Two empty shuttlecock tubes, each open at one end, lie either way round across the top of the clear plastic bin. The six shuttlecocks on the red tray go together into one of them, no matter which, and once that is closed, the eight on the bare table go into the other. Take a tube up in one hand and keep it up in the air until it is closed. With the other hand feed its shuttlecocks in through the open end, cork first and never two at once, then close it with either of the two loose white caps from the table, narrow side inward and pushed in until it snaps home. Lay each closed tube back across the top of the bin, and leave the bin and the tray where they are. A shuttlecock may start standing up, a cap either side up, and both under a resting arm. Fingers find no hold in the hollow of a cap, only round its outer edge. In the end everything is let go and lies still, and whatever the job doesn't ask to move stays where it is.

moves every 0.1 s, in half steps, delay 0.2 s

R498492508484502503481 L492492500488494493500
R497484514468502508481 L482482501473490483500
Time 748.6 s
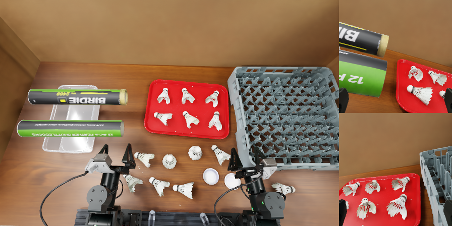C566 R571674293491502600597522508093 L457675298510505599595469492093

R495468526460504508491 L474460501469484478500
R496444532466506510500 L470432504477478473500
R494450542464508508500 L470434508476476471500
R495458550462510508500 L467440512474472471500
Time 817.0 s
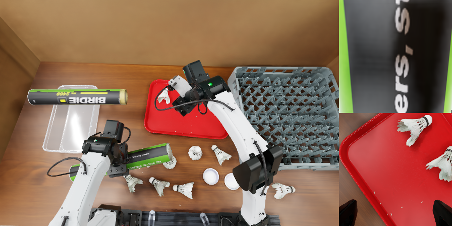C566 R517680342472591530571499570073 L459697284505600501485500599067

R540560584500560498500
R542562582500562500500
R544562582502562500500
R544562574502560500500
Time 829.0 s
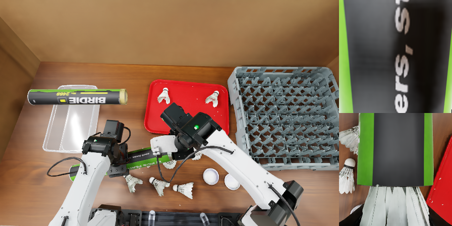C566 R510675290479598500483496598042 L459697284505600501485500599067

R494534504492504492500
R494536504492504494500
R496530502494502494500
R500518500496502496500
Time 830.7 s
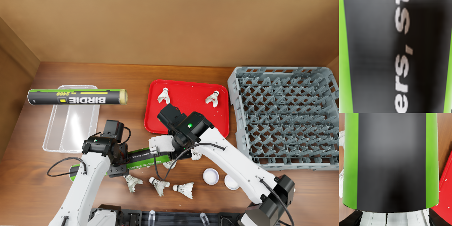C566 R508679290482598498485500599042 L459697284505600501485500599067

R502500500500500500522
R502498500
R514472501499500510500
R526444503497500518500
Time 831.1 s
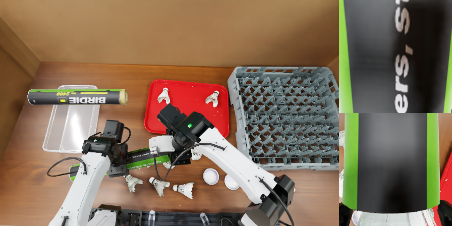C566 R509679290482598497485500599082 L459697284505600501485500599067

R542428504495498528500
R550410507500498538500
R532420502506496534500
R514444491505494524500
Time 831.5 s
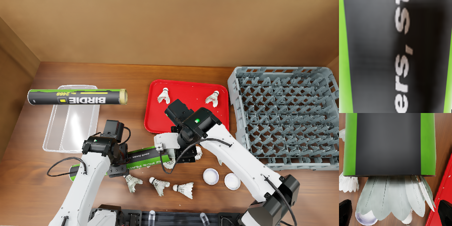C566 R513676292477597494487503599083 L459697284505600501485500599067

R499468488501494512500
R501480486498494508500
R502480492500496506500
R502480494502498506500
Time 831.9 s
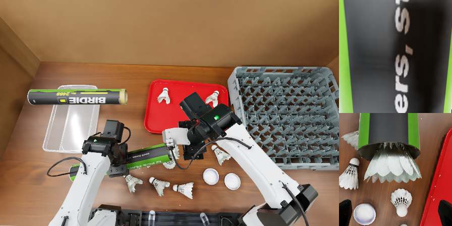C566 R516670292468595495486501599083 L459697284505600501485500599067

R502482496502498506500
R502482498
R502486500
R502490502
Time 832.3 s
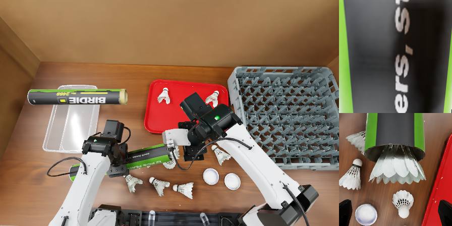C566 R516669291466594494484501599083 L459697284505600501485500599067

R500494504
R500496502
R498496502
R498496502
R498496502
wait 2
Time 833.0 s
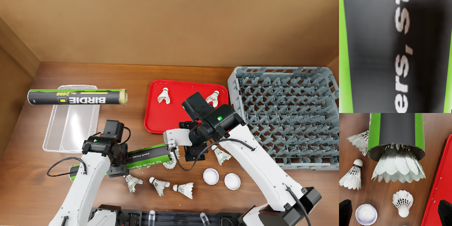C566 R516668291465594494484500599083 L459697284505600501485500599067

hold
hold
R502514500500502502460
R504530500500502506460
R504544496496502508460
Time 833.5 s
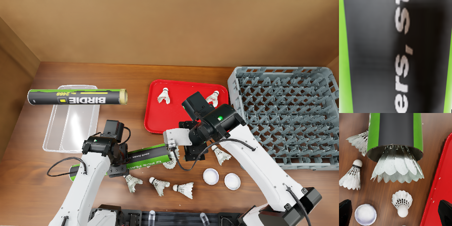C566 R516668291465593495484500599073 L459697284505600501485500599067

R504556492492500506466
R479554487492498502477
R461550482492498500494
R439546479492500498500
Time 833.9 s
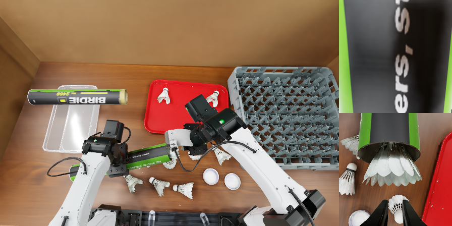C566 R516672293460592497486497599012 L459697284505600501485500599067

R424554470490500497500
R443556477488502493500
R473552483486504491500
R494544492489506491500
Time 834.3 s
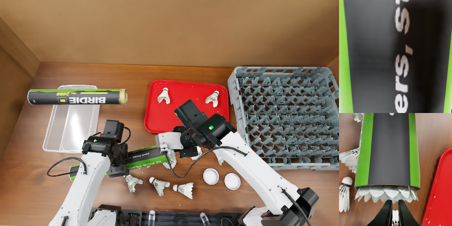C566 R506674291456590498483494598008 L459697284505600501485500599067

R520512499492504494500
R544486502492502496500
R564466507492500504500
R569444518501498514500
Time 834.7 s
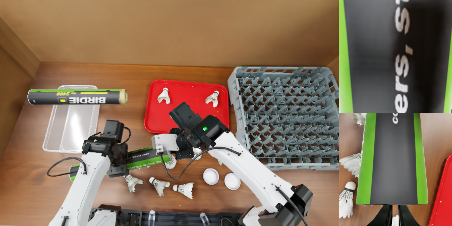C566 R506675289459591495485499599008 L459697284505600501485500599067

R543454512503496514500
R512474503505492512500
R494494496502492506500
R496504496
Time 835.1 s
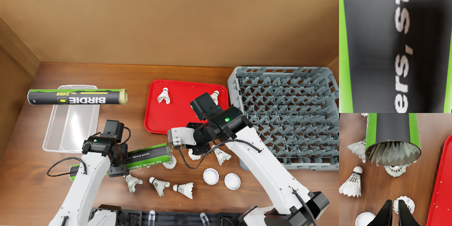C566 R517668291456589494488500599008 L459697284505600501485500599067

R498504498
R498504498
R498504498
R498506498
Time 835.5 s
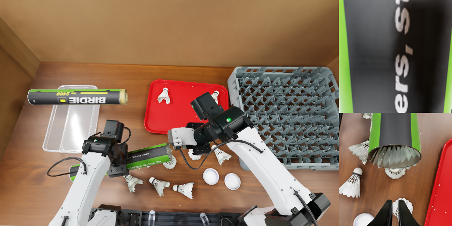C566 R516668291454589494486499599008 L459697284505600501485500599067

R500506498
R500506500
R500506500
R500506500
R500506500
R493504528500512498540
R487502557502522496540
R482502579504530492540
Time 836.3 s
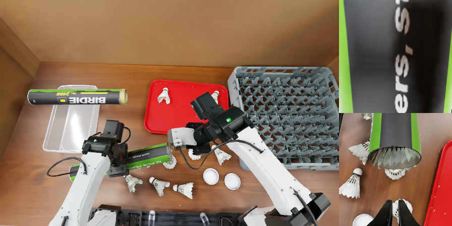C566 R516667292454588494485499599019 L459697284505600501485500599067

R483502595505538490526
R487502601507542490514
R491502597508542492500
R493502596508544492500
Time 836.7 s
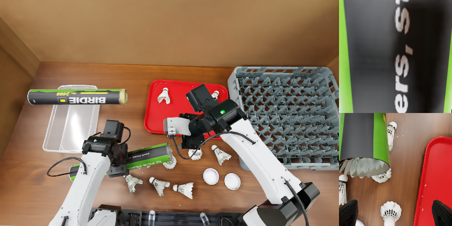C566 R512667302455589502496496600072 L459697284505600501485500599067

R493504600506548494500
R495504594506544494500
R497508596506548498500
R499508600508550500500
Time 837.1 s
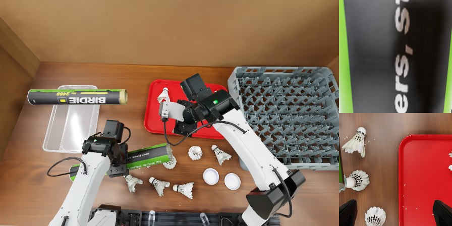C566 R509667315457589514514491599073 L459697284505600501485500599067

R502508582506544500500
R504512582506548500500
R501514590508552502500
R499518600508558504500
